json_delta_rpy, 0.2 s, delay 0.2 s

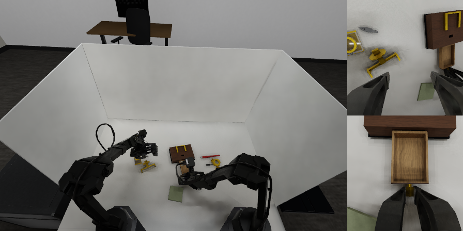R 269 -49 26, 50 9 -86, 19 -98 0, 13. L 335 173 143, 17 -34 -92, 0 -94 35, 67. Camera -114 69 943, 70 -3 -72, -1 -100 3

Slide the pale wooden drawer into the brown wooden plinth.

{"right": {"position": {"x": 2.0, "y": 0.4, "z": 0.0}, "grip": 0.00}, "left": {"grip": 1.00}}
